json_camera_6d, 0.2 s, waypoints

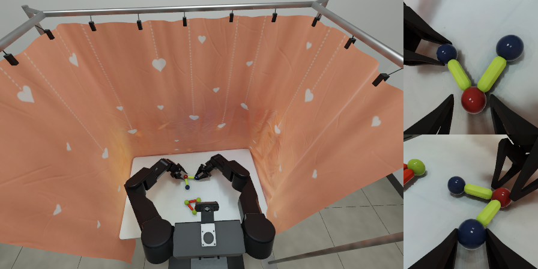R -31 317 1312, -77 63 11, -50 -70 51, 33. L -129 309 1314, 71 58 40, -58 80 -12, 45. Camera 1252, -1 -63 -78
{"right": {"position": [-0.031, 0.317, 1.312], "rotation": [-0.402, -0.337, -0.852, -0.502, -0.697, 0.512], "gripper": 0.033}, "left": {"position": [-0.129, 0.309, 1.314], "rotation": [0.393, 0.151, -0.907, -0.583, 0.804, -0.119], "gripper": 0.045}}

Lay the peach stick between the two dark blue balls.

{"right": {"position": [-0.031, 0.318, 1.312], "rotation": [-0.403, -0.336, -0.851, -0.502, -0.697, 0.512], "gripper": 0.023}, "left": {"position": [-0.155, 0.281, 1.302], "rotation": [0.505, 0.067, -0.860, -0.469, 0.858, -0.209], "gripper": 0.046}}
